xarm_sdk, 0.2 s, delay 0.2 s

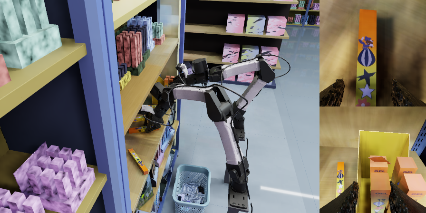R 390 -205 139, 95 -4 -31, -2 -100 6, 38. L 459 70 18, 54 25 -81, 42 -91 0, 55. Camera 147 1055 783, 21 -82 -53, -97 -24 0
right.set_servo_cartesian([390.2, -205.3, 138.5, 169.9, -71.7, 8.3])
right.set_gripper_position(344)
left.set_servo_cartesian([458.6, 70.0, 17.6, -179.9, -36.4, 24.9])
left.set_gripper_position(499)

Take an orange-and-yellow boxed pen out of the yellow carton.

right.set_servo_cartesian([391.9, -206.9, 157.1, 169.6, -71.2, 8.1])
right.set_gripper_position(41)
left.set_servo_cartesian([441.4, 64.0, 79.3, -186.7, -39.4, 23.9])
left.set_gripper_position(503)
